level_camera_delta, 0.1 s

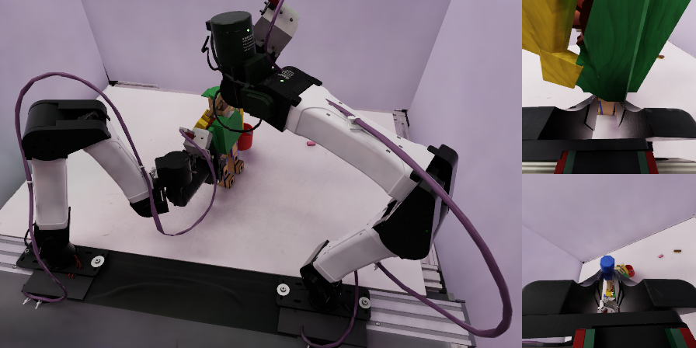R -30 314 632, 11 7 99, 84 52 -13, 22. L -115 624 678, 39 2 92, 92 -2 -39, 32. Camera 727, 0 71 70, 100 0 0

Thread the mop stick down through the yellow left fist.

R492515504500501500489 L503506501499501503488
